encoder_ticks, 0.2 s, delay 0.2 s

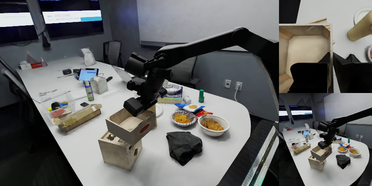R joints 30 114 99 -49 10 20, 435 214 263, 46 6 -88, 13 -99 0, 3. Camera 34 534 575, 71 -56 -42, -65 -75 -10
2387,3350,3178,1490,2165,2273,3

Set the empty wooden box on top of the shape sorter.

2385,3363,3204,1478,2170,2287,0
